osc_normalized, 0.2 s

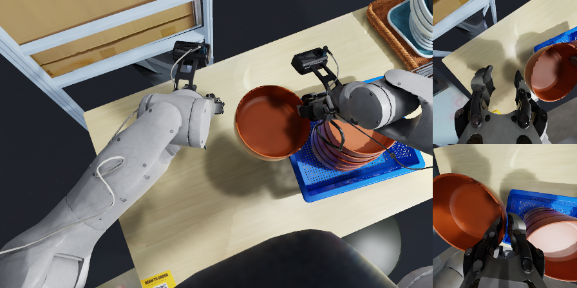R 410 -294 232, 39 25 -88, 6 -97 -25, 11. L 489 -87 291, 38 -32 -87, -50 -86 10, 42. Camera 202 1 1062, 24 -10 -97, -37 -93 0

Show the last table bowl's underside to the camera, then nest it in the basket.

[-0.065, 0.068, 0.012, 0.134, 0.057, -0.007, 1.00, 0.058, 0.175, 0.001, 0.000, 0.000, 0.000, 0.29]
